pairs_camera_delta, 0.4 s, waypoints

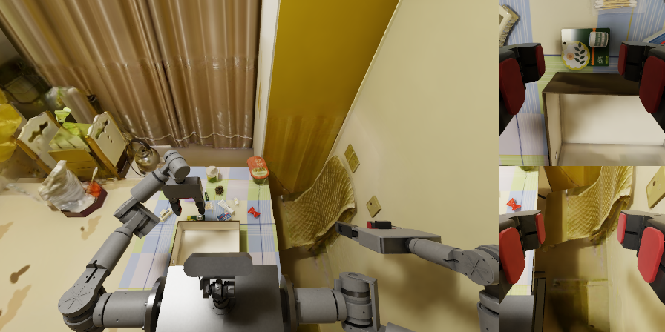R 416 238 865, -5 10 99, 100 1 5, 106. L -328 250 1227, -3 64 77, 100 1 4, 106. Camera 1695, 3 -66 -75

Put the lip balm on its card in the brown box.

R: rotation rx=+0.1 ry=+0.1 rz=-0.1 | L: position x=+32 y=+20 z=+59 rotation rx=+0.3 ry=+0.3 rz=+0.0
